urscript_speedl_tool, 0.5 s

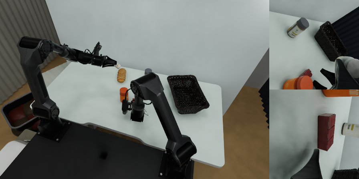R 38 789 669, 13 51 85, 7 -86 50, 79. L -118 576 776, 90 37 24, 44 -72 -53, 26. Camera 846, 0 72 70, 100 -1 0

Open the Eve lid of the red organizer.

speedl(in_tool([0.000, 0.000, 0.000, 0.00, 0.00, 0.00]), a=5) # right
rq_move(50) # right
speedl(in_tool([0.001, 0.000, 0.000, 0.00, 0.01, 0.00]), a=5) # left
rq_move(215) # left
